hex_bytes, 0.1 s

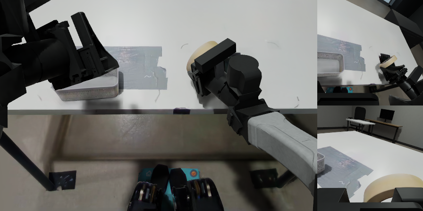R 89 541 496, -52 17 84, 82 -17 54, 19. L -116 367 346, 40 49 78, 86 -49 -13, 67. Camera 611, -1 81 58, 100 1 0

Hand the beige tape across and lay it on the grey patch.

8277B580881C88E783FFF7FF82E84F7B38077D110D
